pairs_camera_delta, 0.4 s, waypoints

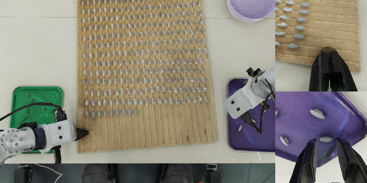R 290 2 722, 12 14 98, -58 -80 18, 26. L -135 105 697, 75 0 66, 17 96 -20, 0. Camera 721, 1 -22 -98

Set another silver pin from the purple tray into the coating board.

R: position x=+1 y=+0 z=+6 rotation rx=+0.5 ry=+0.5 rz=+0.4 grip=-1 | L: position x=-4 y=+7 z=+6 rotation rx=-1.5 ry=-1.5 rz=+0.3
